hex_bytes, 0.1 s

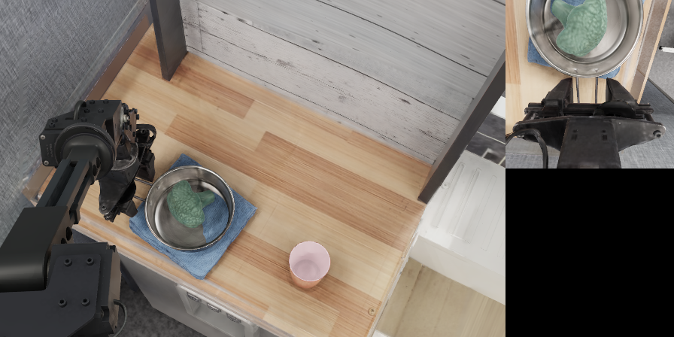R -129 729 270, 0 100 -2, -36 -2 -93, 36. Camera 766, 0 93 38, 100 0 0

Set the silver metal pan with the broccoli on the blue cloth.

81A7EA74181B7F9814563
